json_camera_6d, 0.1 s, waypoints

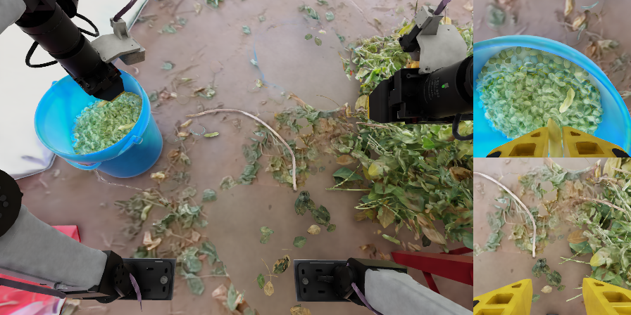R 248 -78 356, -2 0 100, 100 -2 2, 37. L -262 -141 467, 0 26 97, 71 68 -19, 10. Camera 648, 0 -35 -93
{"right": {"position": [0.248, -0.078, 0.356], "rotation": [-0.020, -1.000, -0.005, 1.000, -0.020, 0.017], "gripper": 0.037}, "left": {"position": [-0.262, -0.141, 0.467], "rotation": [0.709, -0.681, 0.182, 0.705, 0.684, -0.186], "gripper": 0.010}}

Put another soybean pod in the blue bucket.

{"right": {"position": [0.248, -0.078, 0.357], "rotation": [-0.020, -1.000, -0.013, 1.000, -0.021, 0.017], "gripper": 0.038}, "left": {"position": [-0.307, -0.122, 0.496], "rotation": [0.666, -0.714, 0.215, 0.746, 0.642, -0.178], "gripper": 0.008}}
